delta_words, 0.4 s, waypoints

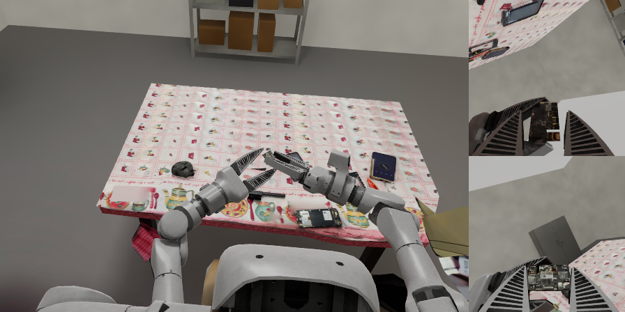R 143 740 752, -85 -1 52, 46 44 77, 61. L 121 749 747, 75 -7 66, -60 -49 63, 60. Camera 988, 3 70 71, 100 -4 0

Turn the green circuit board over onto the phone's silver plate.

R right 53 down 67 near 20 tipnear 6 cw 18 tipright 16 close 11 L left 134 up 6 near 81 tipaway 10 cw 1 tipleft 21 open 2
